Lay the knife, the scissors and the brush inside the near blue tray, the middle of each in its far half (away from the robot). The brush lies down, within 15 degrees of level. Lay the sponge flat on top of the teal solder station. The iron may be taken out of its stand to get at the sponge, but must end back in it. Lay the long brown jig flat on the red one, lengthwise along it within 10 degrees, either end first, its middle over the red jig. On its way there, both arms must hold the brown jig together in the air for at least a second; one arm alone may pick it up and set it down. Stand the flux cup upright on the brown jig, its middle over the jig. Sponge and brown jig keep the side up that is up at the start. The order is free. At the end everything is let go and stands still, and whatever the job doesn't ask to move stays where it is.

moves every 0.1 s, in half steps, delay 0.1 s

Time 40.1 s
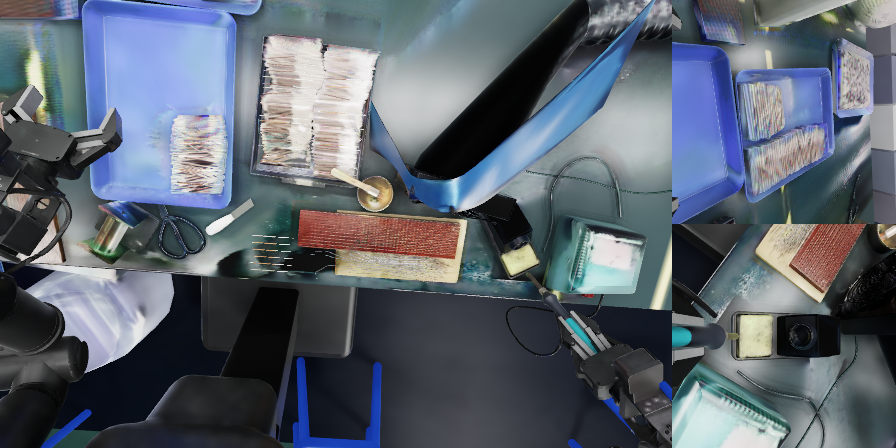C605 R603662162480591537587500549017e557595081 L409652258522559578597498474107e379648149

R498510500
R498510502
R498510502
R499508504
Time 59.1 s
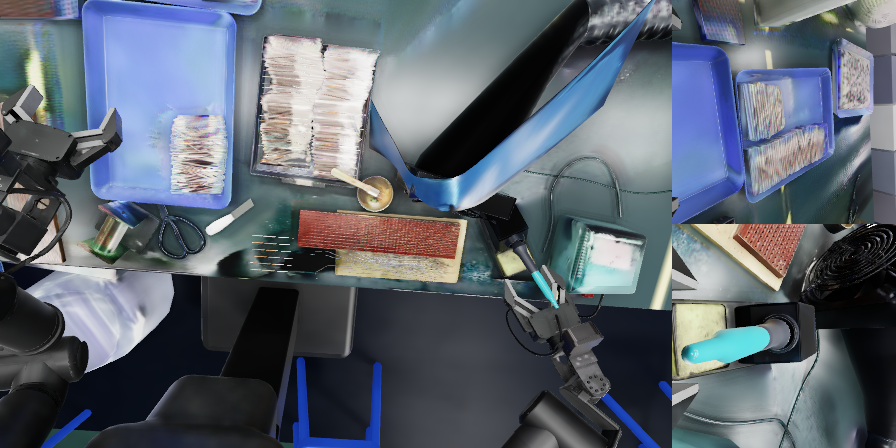C605 R593686175472570566592500539069e545619087 L409652258522559578597498474107e379648149

R497504510500496500500
R497506508
R499504508
R499504506500498502500
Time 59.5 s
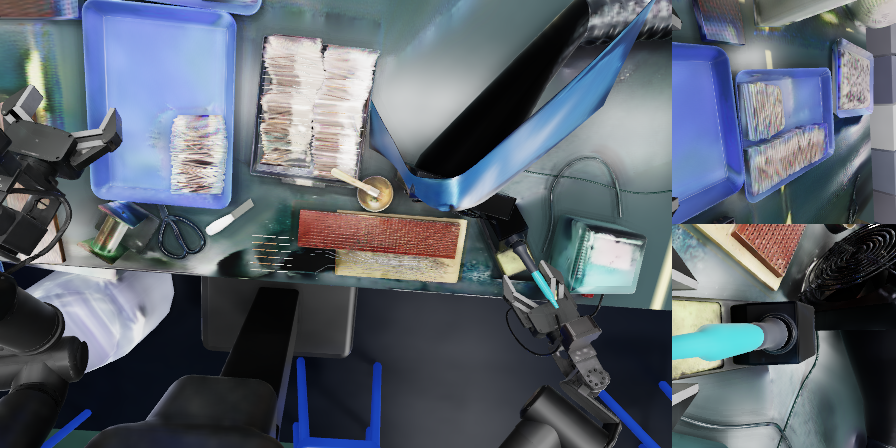C605 R592687177471570566592500540069e546619088 L409652258522559578597498474107e379648149

R499504504
R497504505
R497504507
R499506506
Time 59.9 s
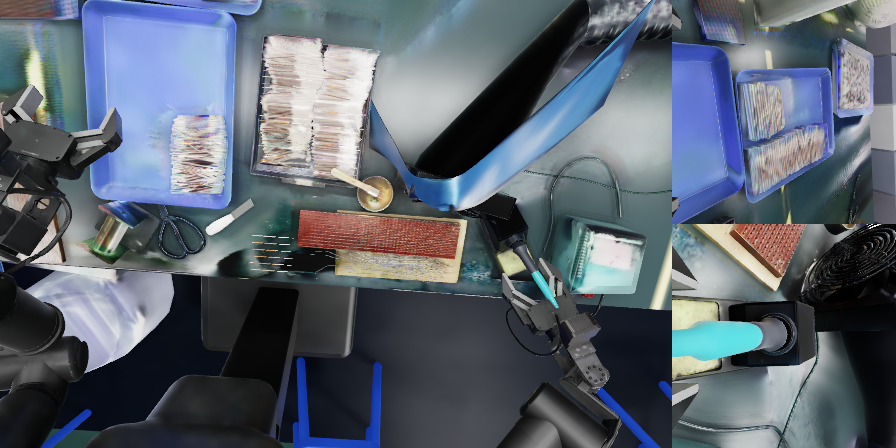C605 R592688178470569566591500541069e547620089 L409652258522559578597498474107e379648149

R499506504
R499506504
R499506506
R497506507
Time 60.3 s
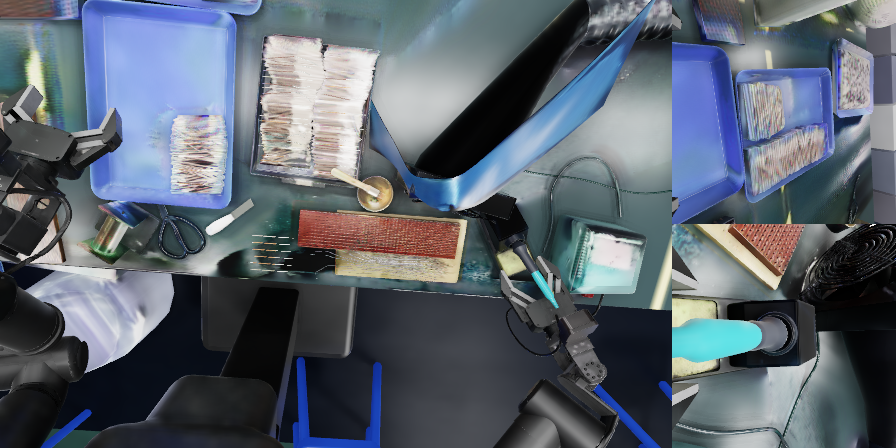C605 R592689179470569566591501541069e547620090 L409652258522559578597498474107e379648149

R497504505
R498502502500498500485
R500500502500498500485
R500500500500500500489
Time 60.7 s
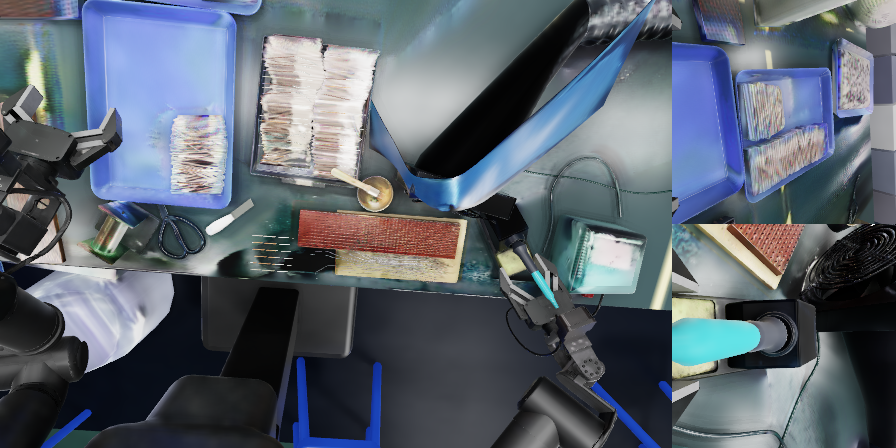C605 R591690179470569565591500541061e547621091 L409652258522559578597498474107e379648149

hold
hold
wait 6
R503492493
R504482485502504500500
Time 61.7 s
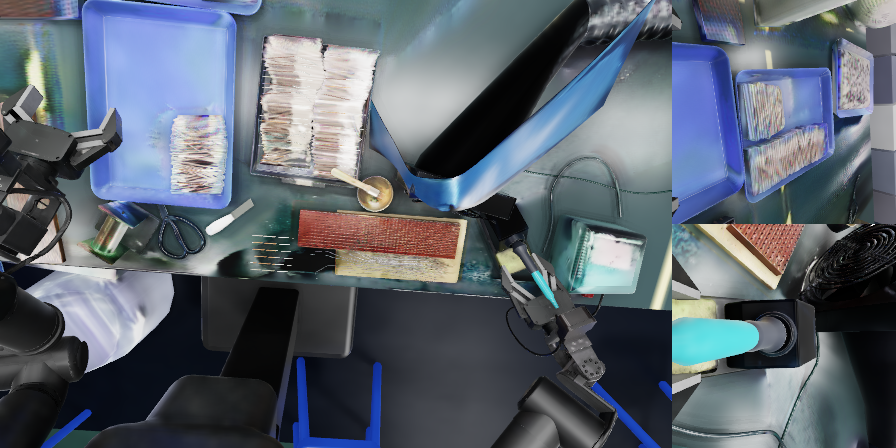C605 R591689179470569565591500541056e547621090 L409652258522559578597498474107e379648149

R505474481
R503476481502504500500
R504474483502504500500
R504474483502506500500
